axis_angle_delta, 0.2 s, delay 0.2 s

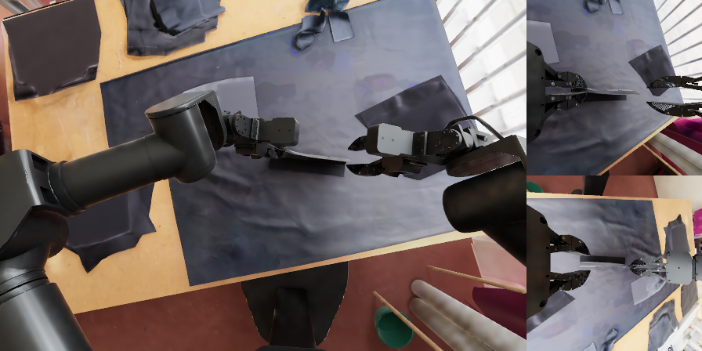R 422 -144 163, 9 50 -86, 99 -9 5, 35. L 455 39 126, 2 -40 -91, -99 9 -6, 9. Camera 303 3 815, 11 11 -99, 2 -99 -11

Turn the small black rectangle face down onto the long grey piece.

right position: -3.5 -2.0 2.6; rotation: -0.18 -0.32 0.93 0.2; gripper: 3.6
left position: 0.0 0.0 0.0; gripper: 0.0
